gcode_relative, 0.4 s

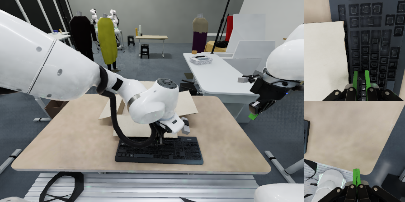R 314 -474 214, 0 0 -100, 34 -94 0, 0. L 295 -68 52, 5 0 -100, -100 -1 -5, 14. Camera -53 -23 574, 79 -1 -61, 0 -100 2

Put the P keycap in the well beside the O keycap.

T1 G91 G1 X0.0 Y0.0 Z0.0 A0.0 B0.0 C0.0 S0.4
T2 G91 G1 X-4.4 Y-3.1 Z-11.3 A0.0 B0.0 C-1.3 S0.1
